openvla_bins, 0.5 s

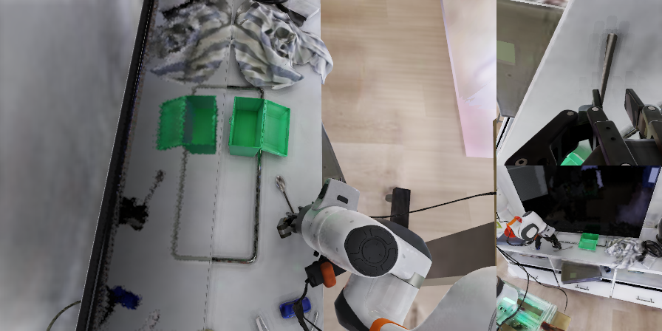R 110 113 804, -17 -1 99, -91 38 -16, 29. Camera 828, 1 -35 -94

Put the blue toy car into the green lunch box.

126 167 100 107 138 131 146
